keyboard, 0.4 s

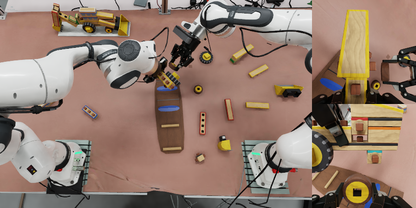R 70 856 487, -56 60 -57, -49 32 81, 52. L -1 807 419, 27 93 26, 68 -37 63, 32. Camera 1057, -2 95 31, 100 3 0

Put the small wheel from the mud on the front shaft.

R> a10 r8 s7 k3 j2 x40 L> d2 r7 s17 q1 l1 x32
